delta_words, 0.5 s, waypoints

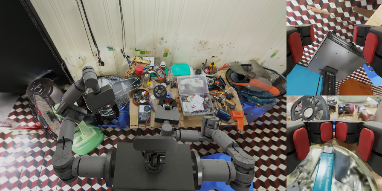R 202 1288 749, 15 42 89, 99 -3 -15, 2. L -255 1160 518, 9 98 -16, 88 0 48, 106. Camera 1333, -1 85 52, 100 1 0

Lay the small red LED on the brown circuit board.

R right 1 up 2 tipaway 0 close 2 L right 0 tipaway 0
